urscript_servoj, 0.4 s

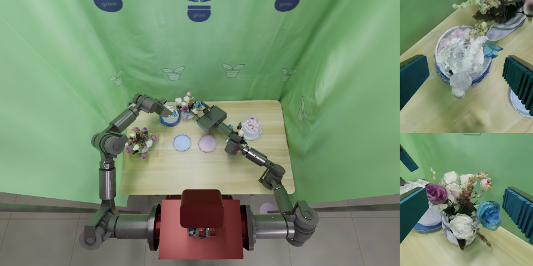R joints 149 -89 16 59 9 -17 -133, 612 16 180, 70 66 -26, 69 -73 2, 74. L joints -31 93 -127 54 27 51 8, 615 204 156, 31 -26 -91, -62 -78 1, 74. Camera 38 14 1246, 37 -1 -93, 0 -100 1
servoj([2.5927, -1.5582, 0.2844, 1.0341, 0.1641, -0.2904, -2.3265]) # right
rq_move(0) # right
servoj([-0.5439, 1.6227, -2.2157, 0.9404, 0.4668, 0.8897, 0.1440]) # left
rq_move(0) # left

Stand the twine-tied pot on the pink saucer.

servoj([2.6129, -1.5617, 0.2796, 1.0235, 0.1953, -0.2908, -2.3427]) # right
